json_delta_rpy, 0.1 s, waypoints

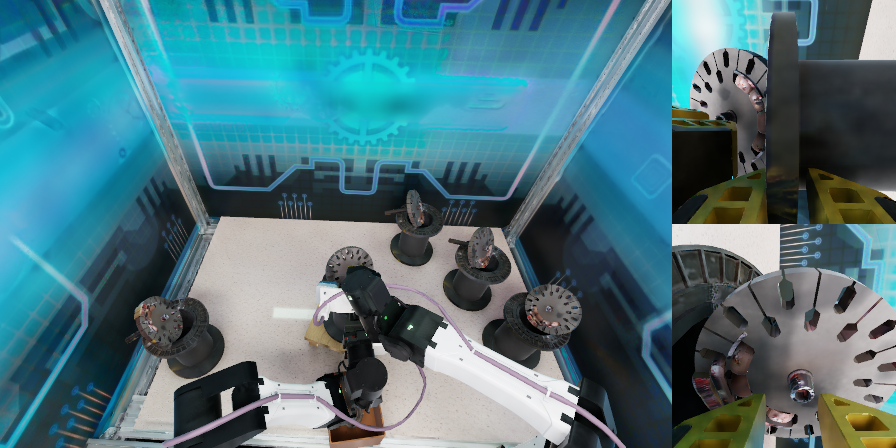R 342 14 282, 84 25 -48, 48 5 87, 25. L 289 10 224, 99 15 0, 0 1 -100, 19. Camera -59 43 895, 68 3 -73, 5 -100 1

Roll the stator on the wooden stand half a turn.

{"right": {"position": {"x": -41.9, "y": -7.4, "z": 29.2}, "rotation": {"roll": 0.4, "pitch": -3.0, "yaw": -0.2}}, "left": {"position": {"x": 1.1, "y": -2.4, "z": 3.0}, "rotation": {"roll": -0.5, "pitch": 0.1, "yaw": -1.4}, "grip": 0.45}}
